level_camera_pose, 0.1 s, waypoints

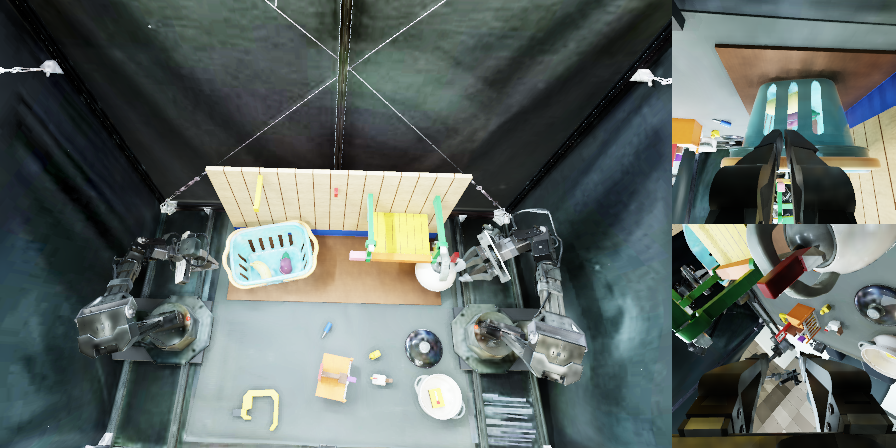R 357 975 333, -83 49 -27, 56 67 -49, 29. L -341 1115 402, 76 65 2, -3 1 100, 0. Camera 1228, 2 90 44, 100 -2 0
R589744333417549473556567451029 L415779350576565502497501600000

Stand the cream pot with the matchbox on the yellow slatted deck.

R588744328424554465562577485030
